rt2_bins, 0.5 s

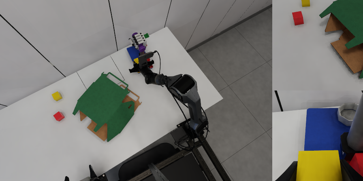R 524 -256 70, 84 -10 -54, -12 -99 0, 40. L 102 291 247, 84 -7 -54, -10 -99 -3, 100. Camera 79 19 1038, 27 -16 -95, -51 -86 0

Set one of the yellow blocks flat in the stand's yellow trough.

0 128 128 119 128 128 128 255 128 128 128 128 128 128 0
